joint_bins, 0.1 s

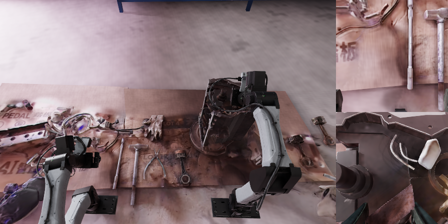R joints -1 90 100 -59 -2 5, 410 -329 471, 65 3 -76, -5 -100 -8, 43. L joints 16 45 40 -62 7 15, 178 359 295, 42 0 -91, 0 -100 0, 98. Camera -131 -46 1134, 57 3 -82, 3 -100 -2

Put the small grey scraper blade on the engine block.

128 126 121 133 128 128 98 128 128 128 128 128 128 254
